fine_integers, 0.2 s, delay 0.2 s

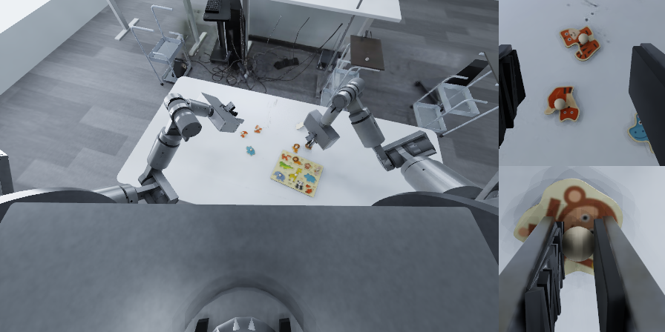R 498 -328 40, 0 0 -100, 89 46 0, 11. L 538 40 189, 42 -57 -71, -80 -60 0, 40. Base. Head 0 68. Camera 63 0 765, 39 -2 -92, 1 -100 2
49821,-32801,3995,-16309,-26842,14,1128,53755,4044,18864,23443,-11742,9733,4036,0,0,0,0,11841

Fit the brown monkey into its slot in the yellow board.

45458,-32492,5470,-23000,-21479,56,809,53764,4064,18890,23440,-11724,9740,4019,5,-1,4,1,11829
